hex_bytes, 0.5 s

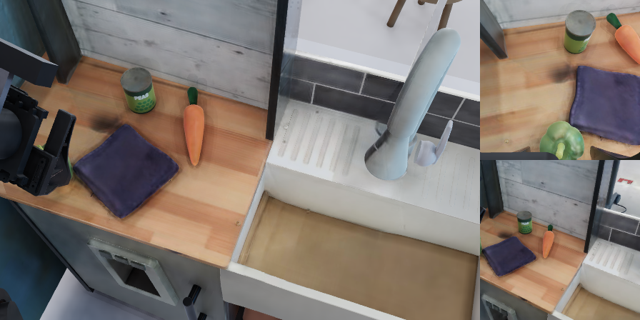R -256 587 340, 31 81 49, 87 -2 -50, 73. Camera 766, 0 86 51, 100 0 0

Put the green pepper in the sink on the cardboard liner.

7FB802890800800800027
